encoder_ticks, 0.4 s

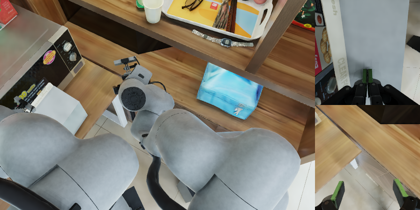R joints -25 -34 53 -169 -7 176 50, 430 -99 209, 61 -18 -77, -21 -98 6, 85. L joints 63 -22 -43 -150 -28 139 98, 414 370 200, 14 1 -99, -82 -56 -12, 0. Camera -64 38 1037, 38 -20 -90, -47 -88 0
1764,1660,2650,126,1970,4050,2613,85,2760,1792,1555,336,1734,3629,3168,0

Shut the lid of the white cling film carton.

1764,1660,2650,126,1970,4050,2614,85,2832,1867,1461,333,1817,3726,3043,0
